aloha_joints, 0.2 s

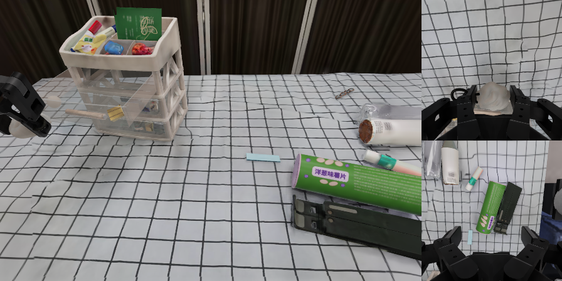R joints -1 -40 0 -153 0 112 45, 332 -252 315, -1 0 -100, -100 1 1, 85. L joints 47 -15 -25 -150 151 211 7, 326 295 192, 30 -3 -95, 12 99 1, 46. Camera 78 27 378, 74 2 -67, 0 -100 -3
[0.820, -0.270, -0.445, -2.623, 2.632, 3.678, 0.124, 0.54, -0.013, -0.703, 0.007, -2.669, 0.006, 1.963, 0.791, 1.00]

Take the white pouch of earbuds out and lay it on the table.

[0.821, -0.112, -0.453, -2.630, 2.659, 3.559, 0.194, 0.29, -0.013, -0.703, 0.007, -2.669, 0.006, 1.963, 0.791, 1.00]
